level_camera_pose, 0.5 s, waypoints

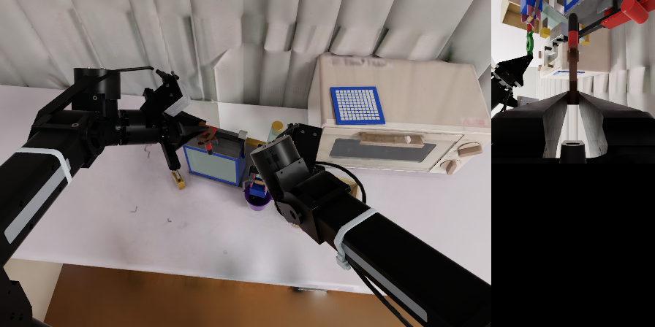R 107 626 332, 18 73 66, -97 1 26, 12. L -79 543 376, 83 45 34, -38 0 93, 13. Camera 822, 0 87 48, 100 0 0
R527657333518573566403501526012 L480636344583545534462500593013

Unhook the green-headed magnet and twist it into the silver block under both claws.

R534641310501572569400500500000 L505635327591542493512492599000
